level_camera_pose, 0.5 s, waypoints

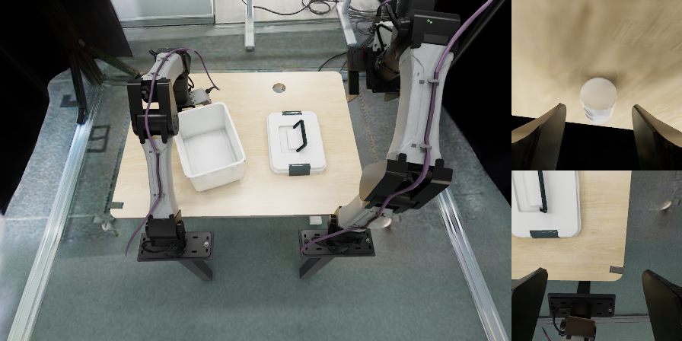R 272 531 485, -2 88 47, 100 1 2, 87. L -301 806 633, -20 98 -7, 38 1 -93, 61. Camera 838, 0 88 47, 100 0 0
R568633371498588547600501502087 L425701408480598493538501407061

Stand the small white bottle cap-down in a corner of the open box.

L425704408481598491538499407062
